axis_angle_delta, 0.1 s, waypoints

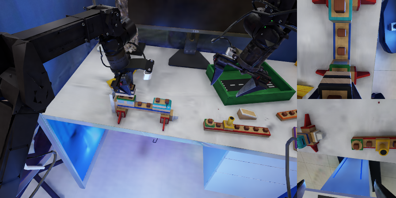R 353 -232 178, 1 31 -95, -24 -92 -30, 85. L 408 59 119, -3 -26 -96, -99 16 -2, 31. Camera -57 8 536, 71 -2 -71, 0 -100 3

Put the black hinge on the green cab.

right position: 0.0 0.0 0.0; rotation: -0.45 0.56 0.69 0.4; gripper: 8.6
left position: -0.1 0.0 -0.5; rotation: 0.96 0.18 0.23 0.2; gripper: 0.0
